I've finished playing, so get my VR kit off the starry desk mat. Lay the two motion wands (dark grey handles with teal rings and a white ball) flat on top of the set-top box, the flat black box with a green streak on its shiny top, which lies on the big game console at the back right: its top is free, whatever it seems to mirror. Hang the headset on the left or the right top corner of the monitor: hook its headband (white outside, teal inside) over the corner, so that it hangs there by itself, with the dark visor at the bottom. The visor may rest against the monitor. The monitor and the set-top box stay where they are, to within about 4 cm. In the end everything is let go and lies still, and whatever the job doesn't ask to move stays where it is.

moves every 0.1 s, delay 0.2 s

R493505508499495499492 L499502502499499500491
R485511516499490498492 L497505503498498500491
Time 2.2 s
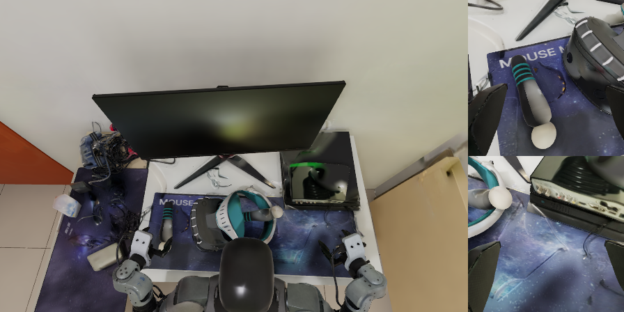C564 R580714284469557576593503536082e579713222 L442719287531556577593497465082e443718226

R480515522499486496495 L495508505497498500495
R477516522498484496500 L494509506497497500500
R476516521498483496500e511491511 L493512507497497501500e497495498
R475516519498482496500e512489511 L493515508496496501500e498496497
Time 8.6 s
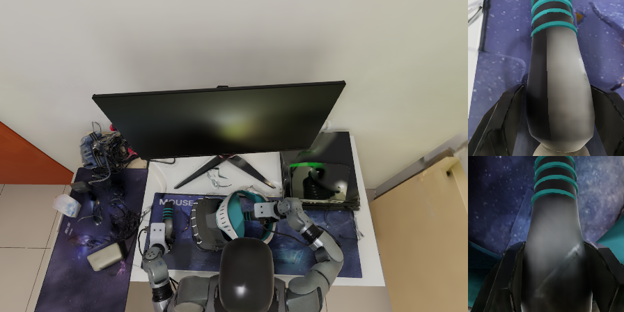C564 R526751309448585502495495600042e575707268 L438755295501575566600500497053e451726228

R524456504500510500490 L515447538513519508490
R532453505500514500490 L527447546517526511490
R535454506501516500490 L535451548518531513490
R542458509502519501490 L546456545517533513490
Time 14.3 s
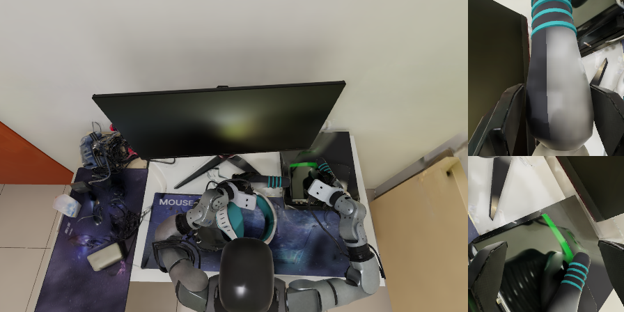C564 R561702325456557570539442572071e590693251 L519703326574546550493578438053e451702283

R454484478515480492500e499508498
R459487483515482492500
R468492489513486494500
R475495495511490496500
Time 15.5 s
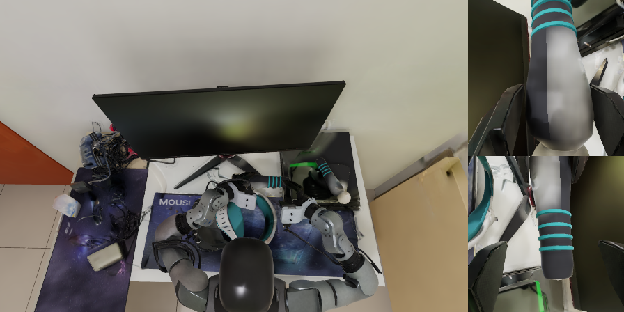C564 R539696316440547565508422562071e590695251 L519703326574546550493578438053e451702283

hold
hold
hold
hold
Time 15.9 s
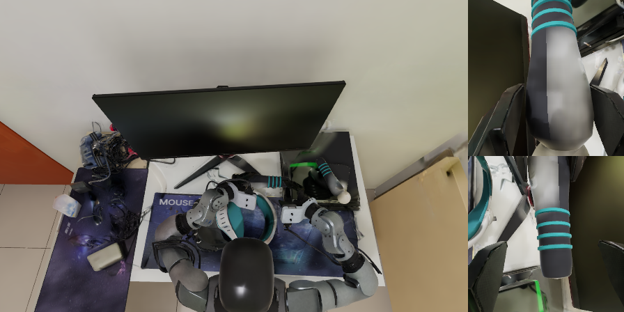C564 R539696316441546566508422562071e590695251 L519703326574546550493578438053e451702283

hold
R495505507500499499500
R489508514
R485513520499498497500
R484518521498498497500
R486519520498499497500
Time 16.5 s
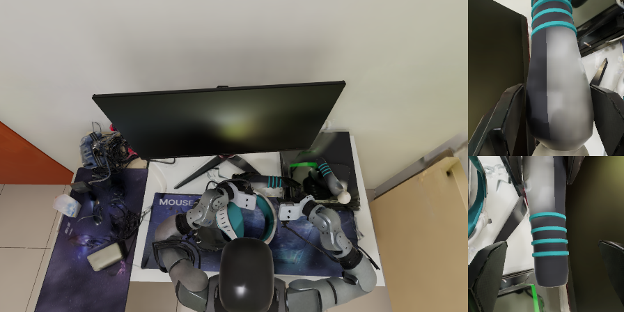C564 R535697321440546565507421561071e588695256 L519703326574546550493578438053e451702283

R487518518498499497500
R492511511499499497500
R497506505
R499502501
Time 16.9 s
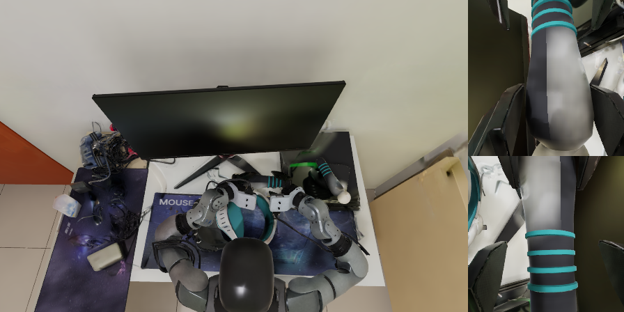C564 R531702326440549564505423563071e586696262 L519703326574546550493578438053e451702283

R498498500
R498498500
R498498500
R499498500
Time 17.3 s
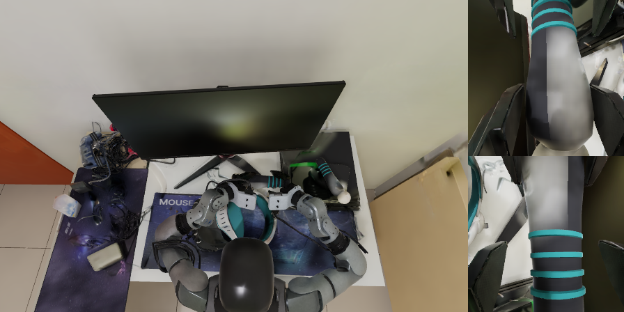C564 R531702326441549564504423563071e585696262 L519703326574546550493578438053e451702283

hold
hold
R500500500500500500460
R500500500500500500460
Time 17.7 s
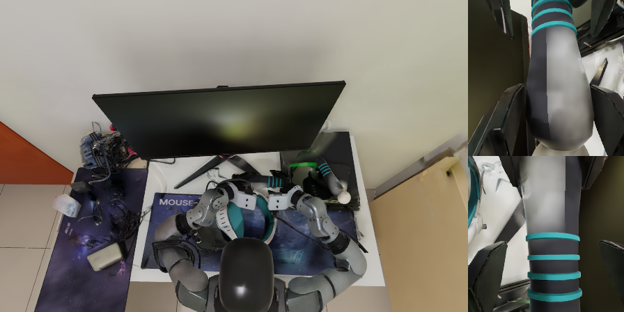C564 R531702327440549564504422563071e585696263 L519703326574546550493578438053e451702283

R500500500500500500460
R500500500500500500461
R500500500500500500462
R500499500500500500462
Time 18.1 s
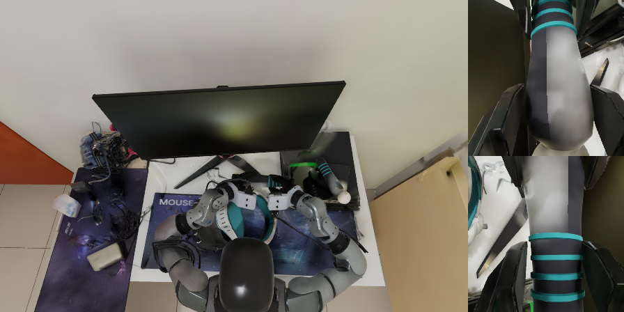C564 R531702326440549564503422563039e585696263 L519703326574545550493579439053e451702283

hold
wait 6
L500501500500500500516
L500501500500500500516
L500500500500500500513
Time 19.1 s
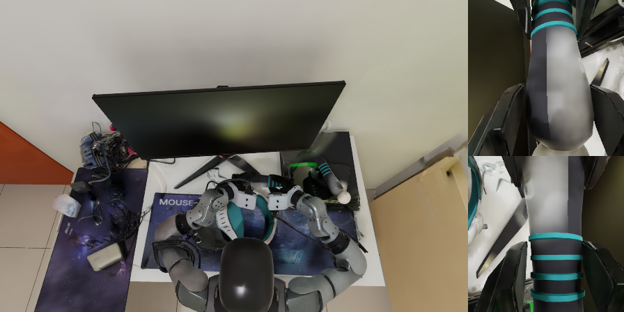C564 R531702326440549563503423563039e585696263 L519703326574546550493579439060e451702283

hold
hold
hold
hold
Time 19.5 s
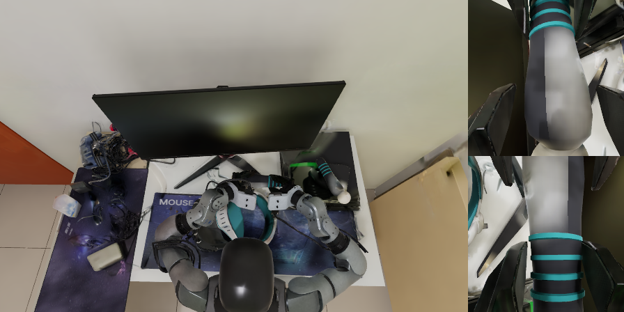C564 R531702326441549564503422563039e586696261 L519703326573546550493579439067e449702282

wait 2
R512500499500501501490 L490494493
R523501498499502501490 L480488487
R535504499494508504490 L474487485495499502500
R540505501489513507490 L475489487491497504500
R534509503486515508490 L487503500485495507500
R526510504486516508490 L498515510481493509500
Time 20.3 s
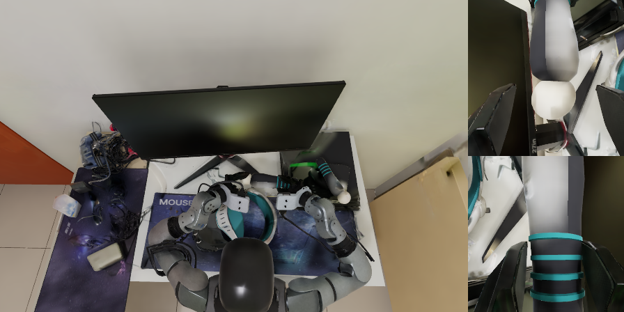C564 R542704326445552565511427567039e587695258 L511700322571550550492576435067e447699281

R519513502486516508490 L505525517479491510500
R519514501486516508490 L504529518479490510500
R523517499484518509490 L504528518482490510500
R527520498482519510490 L504526518484490510500
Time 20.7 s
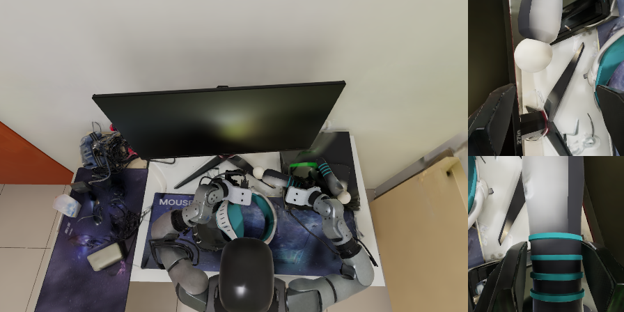C564 R551709328454559566534443575039e588695256 L513705326560569540490557418067e453694287

R533523496481522512490 L504525515485489510500
R536525494480524513490 L503524514486489509500
R534521494482524514490 L502523511487488510500
R531515496484524514490 L501521509487488510500
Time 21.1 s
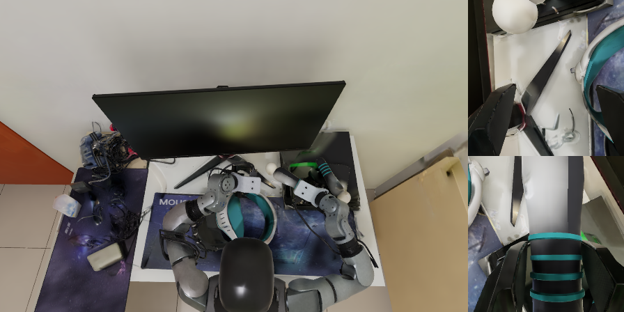C564 R561716327462567564556462573039e588695256 L516713330550580533494542409067e461691290

R526511498487523513490 L497520506487487511500
R523508501489522512490 L494519505487487512500
R517510504491519510490 L489518502487487513500
R514515505492518509490 L486517500487487514500
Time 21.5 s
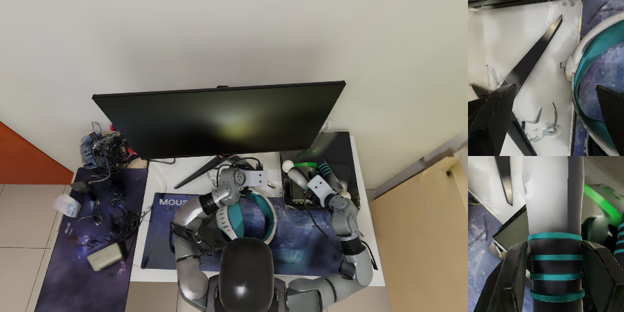C564 R572721327471573562582486556039e587697258 L516721332534591523503524403067e471688293

R509521506494513507490 L483518499488488514500
R505524505496508504490 L483518499489489513500
R502520505498504501490 L486519500492492510500
R500515505 L490519502495494508500
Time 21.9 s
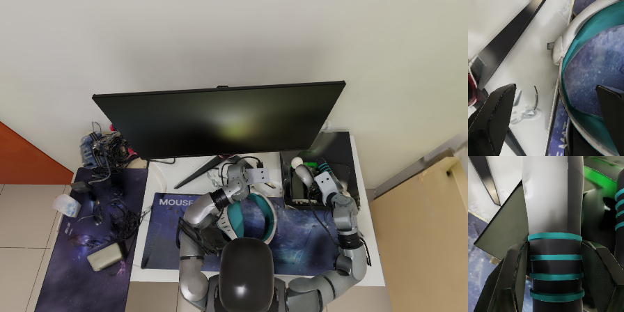C564 R575727329474575561590496543039e585699260 L513727330519597513512511401067e476686293

R501510502 L495512502498497504500e507498499
R500504501 L496505502500498503500e503496500
hold
R499502499
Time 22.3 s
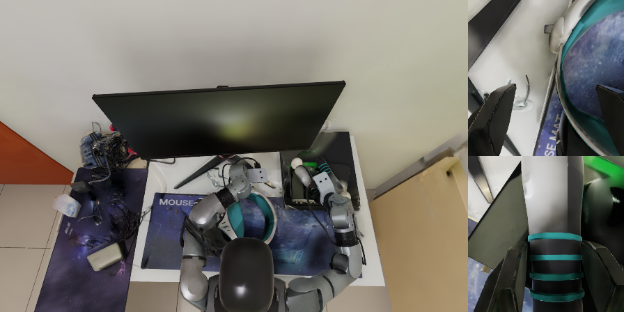C564 R575730330475575561591497542039e584701261 L510732330513599509517507402067e479687293

L500498501
L500498501
hold
hold
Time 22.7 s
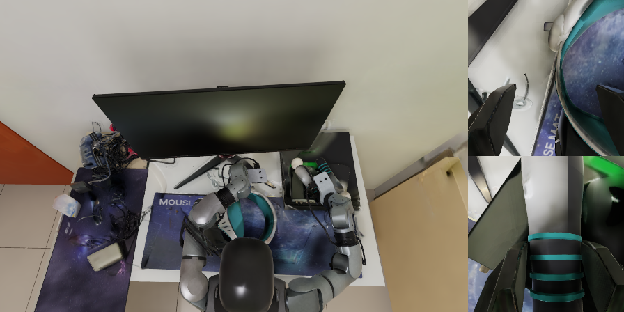C564 R575731330475575561591496542039e584701261 L510732331512599509517507402067e479686293

hold
hold
hold
R500500500500500501521 L499506499498500503461
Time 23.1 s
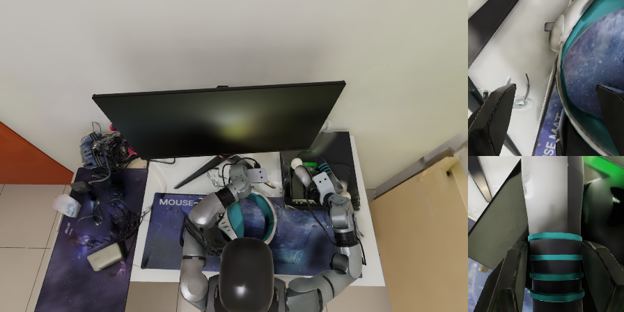C564 R575731330475575561590496542039e584701261 L510731331512599510517508402067e480686293

R500500500500500501521 L498513498497499507461
R501500500500500501518 L497516498497498509475
L494516500498498509494
R502490498 L493516501498498508500
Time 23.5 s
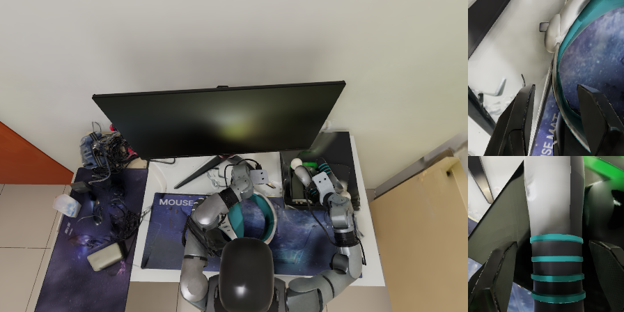C564 R574731330474575561590496543059e584700261 L511735329505600506517505402029e484687292

R503478496 L493517501498498507500
R502468493 L493519502499498505500
R500465491 L493520502500499504500
R500470490 L495518502
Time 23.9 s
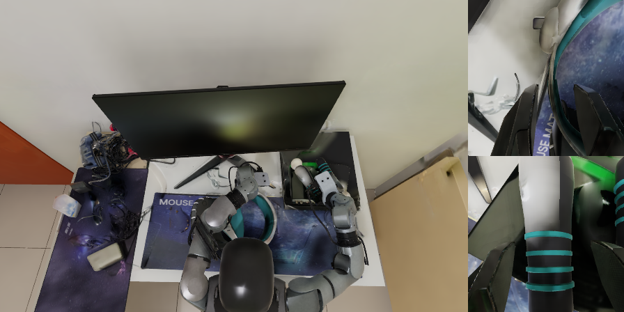C564 R576724330476575561590495542059e585698261 L510740329499600503518503402029e488690291

R500474491 L496515502
R498484495 L496509502
R498493497 L497504502
R498498499 L498502501
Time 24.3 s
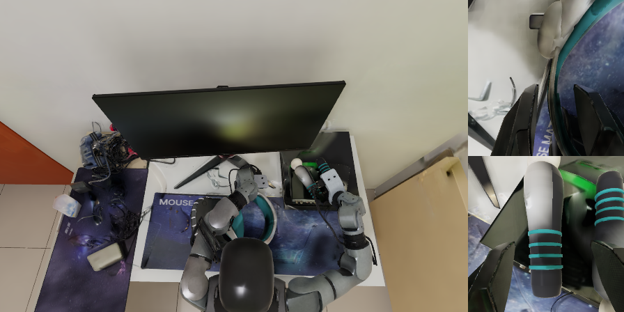C564 R577715327476575561590495542059e587693261 L509746329498600503519504402029e490692290

R498499499 L498502501
L498501501
L498501501
hold
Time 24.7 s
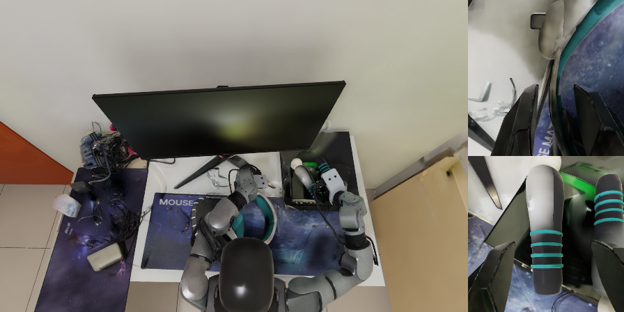C564 R577715327475575561590496543059e587692261 L509746329497600504518504402029e490692290

hold
hold
hold
hold
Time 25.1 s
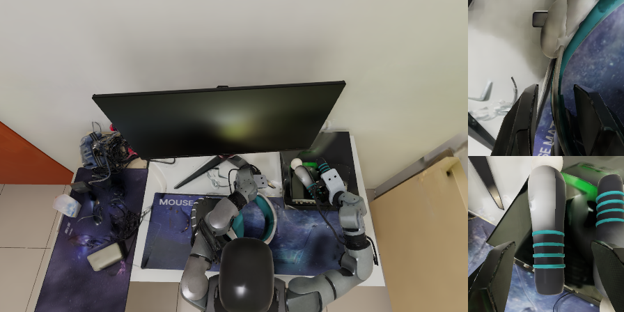C564 R576715327474575561590496543059e587692260 L509746330497600504518504402029e490693290

R499499502505496495507 L500501500500500500471
R498497504510492491507 L500501500500500500471
R496494508518488486500 L500500500500500500485
R496490511522487483500 L500500500500500500491
R495487512524487482500 L500497499500500497491
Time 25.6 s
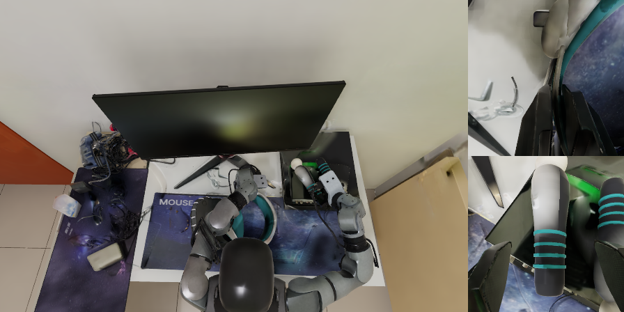C564 R576716327475571566585483550065e588695257 L509746330497600504518505402009e489693291

R494485513525487483500 L500493499501500495491
R494487511524489484500 L503489497501500493491
R494487509524490485500 L506487496500501491492
R494487506523491486500 L509482495500501488492
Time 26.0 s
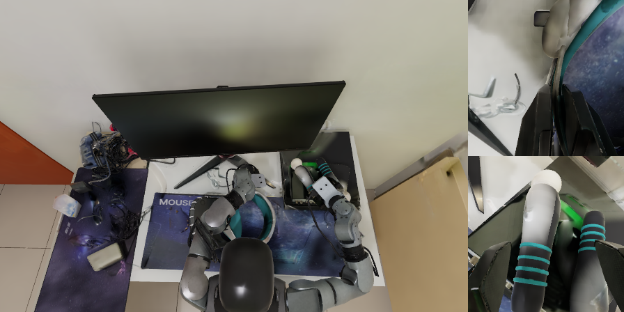C564 R574714330477556580572455553065e588699250 L507744330500600506519506402009e485692292

R495486505523491487500 L512479494500501486492
R495486504522492488500 L517476491501502484492
R495487504521492489500 L519473490501503482492
R496489503519493490500 L521470489501503480492
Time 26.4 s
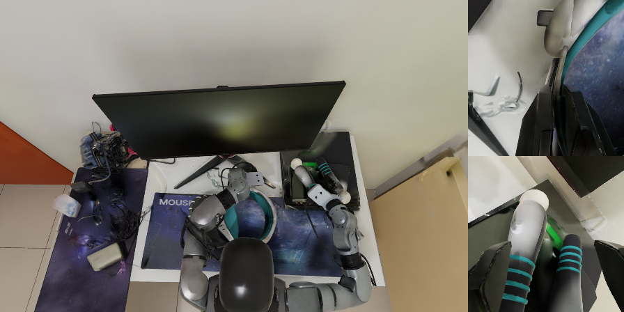C564 R572711331475540588560435547065e588703246 L508739330512599508520506402008e478691293

R496491502518493491500 L523467489501504478493
R496492500517493492500 L522466488502504477493
R496493499517493492500 L519466489502503476493
R495494497516492493500 L516466490502503476493
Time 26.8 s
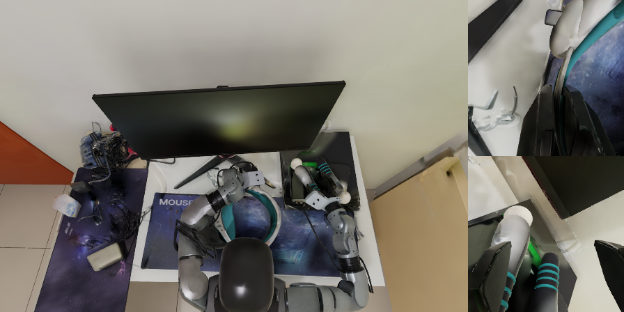C564 R571708332471524593550421536065e587706243 L513730326533594509518503402008e471691293

R494494496515491494500 L514466490502504476493
R492495493514491495500 L507466491503504476493
R491496492514490496500 L503467491503505476493
R489497489514490497500 L498468491503505476493
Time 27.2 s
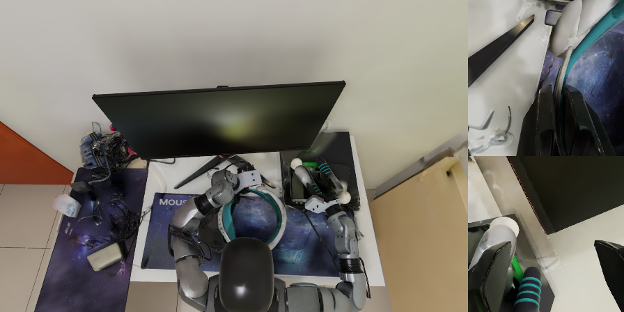C564 R569705331464509593541412524065e586708242 L515722324555583510518501402008e463694291

R488497488513489497500 L494469492503506475493
R484496484513487498500 L485471493502505475493
R483497482513487498500 L480472494502505475493
R478496477514485500500 L476475495503505476492
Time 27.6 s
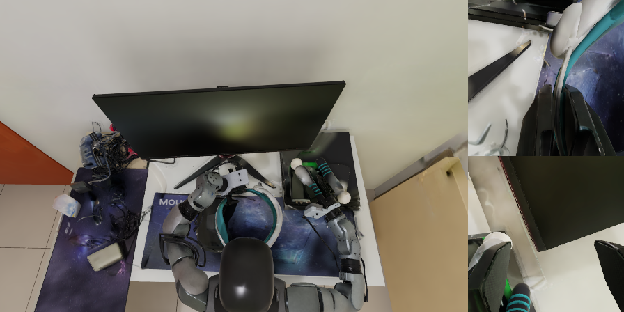C564 R565704326451495587534407513065e585710241 L510714322576564509514497401008e453700285

R474496474515484500500 L474478496503504477493
R468495469516481502500 L474483498502503478493
R464496466516479503500 L475487500502502479493
R455495462517476507500 L478491500502501482493e487506485
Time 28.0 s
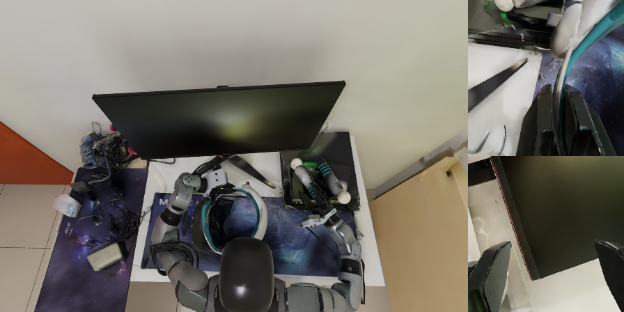C564 R556703317435479573533406502065e582713242 L499708320590544506509495401008e446703279

R449495460517474509500 L481495501501500485493e489504487
R444495462516474512500 L486498501500500487493
R443495466514474512500 L490499501500500489493
R448496473511477512500 L495501501499499493493
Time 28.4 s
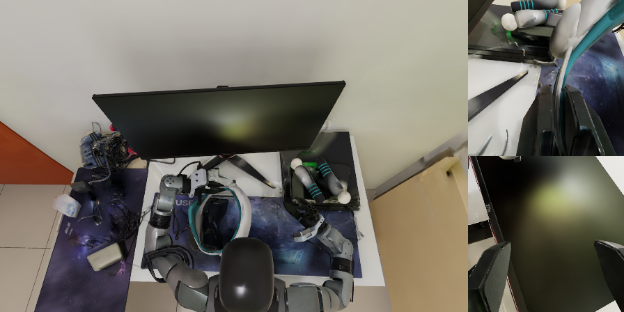C564 R542700306423460550543410494065e577719244 L493705320595531506507496400008e443704275

R453496477510479512500 L499502500499499496493
R464499482506483510500 L501503500
R471500486504486508500 L502503500e495497496
R482500490502491504500 L502503500e495496497
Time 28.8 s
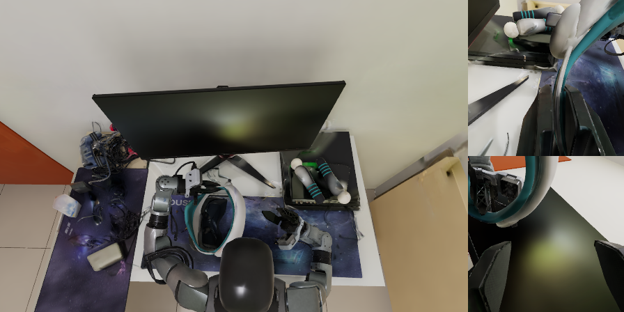C564 R526698299422442524558419494065e567725249 L491705320596526506507496400008e442705274

R489500494501495503500e499500502 L502503500
R495500496500497501500e504498499 L502502500
R494500496500497501500 L502502500
R495500496500497502500 L501502500
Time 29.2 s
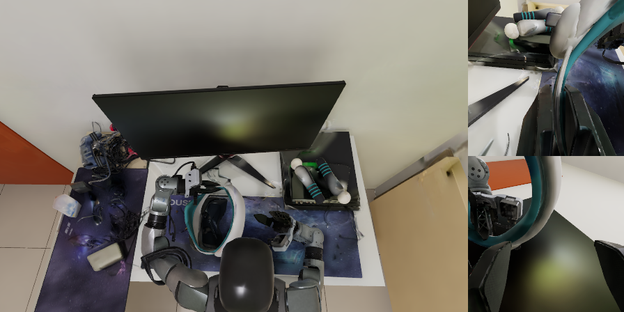C564 R523698298422441520559420495065e564726251 L491705320596526506507497400008e441704273

R495500496500497502500 L501503500
R496500497 L501502500
R498499497 L501502500
R499499498 L501503500
